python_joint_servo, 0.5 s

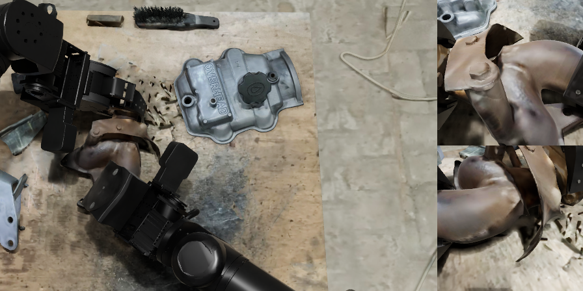R joints -22 -1 77 -73 -107 0 -37, 315 233 34, 28 60 -75, -17 -74 -65, 50. L joints -45 36 -50 -47 -91 -70 -3, 467 250 44, 8 -47 -88, -10 87 -48, 61. Camera 183 -5 972, 27 7 -96, 26 -97 0
right.servo_j([-0.382, -0.014, 1.338, -1.275, -1.869, -0.003, -0.641])
right.gripper.move(0.050)
left.servo_j([-0.784, 0.623, -0.873, -0.813, -1.580, -1.217, -0.048])
left.gripper.move(0.061)

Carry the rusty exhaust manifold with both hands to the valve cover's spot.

right.servo_j([-0.408, -0.022, 1.357, -1.335, -1.892, -0.031, -0.665])
right.gripper.move(0.007)
left.servo_j([-0.779, 0.652, -0.836, -0.872, -1.527, -1.231, -0.102])
left.gripper.move(0.020)
